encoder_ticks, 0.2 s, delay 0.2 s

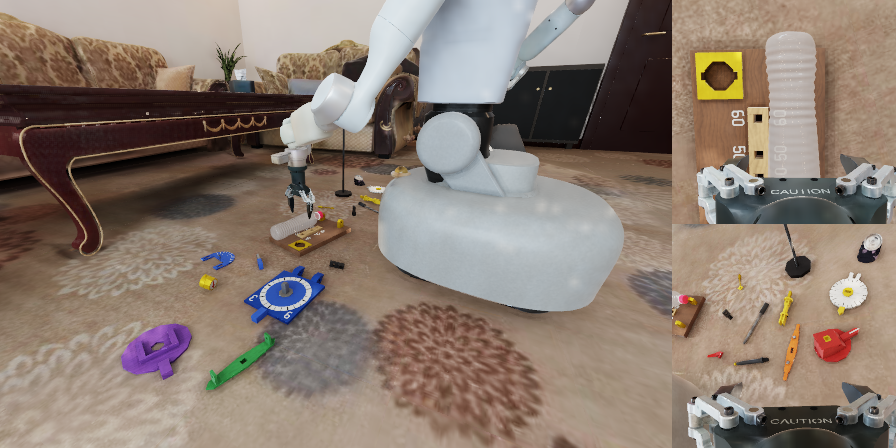R joints -160 53 91 103 59 -12 -50, 86 -535 361, 52 29 -80, 9 -95 -28, 101. L joints 24 -81 17 -54 -126 -19 -75, 489 80 80, 0 -1 -100, 98 -19 0, 95. Camera -126 840 474, 47 -78 -41, -86 -52 0
229,2654,3079,3219,2716,1910,1478,101,2324,1125,2242,1434,613,1832,1189,95

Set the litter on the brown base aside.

229,2654,3079,3219,2716,1910,1478,101,2313,1129,2275,1473,574,1838,1228,94
